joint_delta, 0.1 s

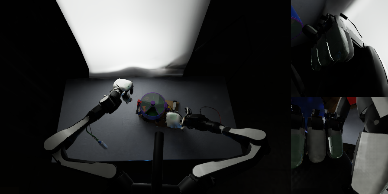R joints -40 -50 46 110 -26 129, 348 -120 65, -11 0 -99, -10 -99 1, 17, tips 44 92 64, 48 53 71, 19 76 -1, 32 72 -13, 47 73 -29. L joints 2 -42 46 45 30 3, 438 155 205, -4 -54 -84, 100 -8 0, 23, tips 14 -96 66, 20 -49 72, 9 -76 -4, 27 -74 -14, 44 -77 -30. Camera -31 42 1209, 42 2 -91, 5 -100 0

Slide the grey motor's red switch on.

R504505499493494510507t500499500i500500500 L500500500500500500504t500501500i500500500l500500500
